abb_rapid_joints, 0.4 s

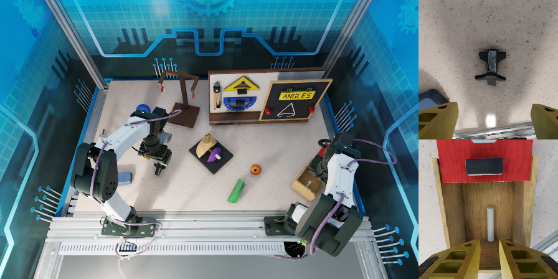R joints -32 64 45 -60 2 12, 168 -414 107, 13 -11 -99, -68 -73 0, 17. L joints -18 96 68 -69 0 0, 246 215 95, -11 5 -99, -35 -94 0, 64. Camera -158 -4 961, 50 0 -87, -1 -100 -1
T_ROB_R: MoveAbsJ [-32.4,64.2,45.1,-60.4,1.6,11.6], vmax, fine, tool0;
T_ROB_R: g_MoveTo 16.5;
T_ROB_L: MoveAbsJ [-17.5,96.0,68.4,-69.4,0.2,-0.2], vmax, fine, tool0;
T_ROB_L: g_MoveTo 64.0;

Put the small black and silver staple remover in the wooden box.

T_ROB_R: g_MoveTo 16.3;
T_ROB_L: MoveAbsJ [-16.2,96.3,60.6,-58.8,1.1,2.5], vmax, fine, tool0;
T_ROB_L: g_MoveTo 64.4;
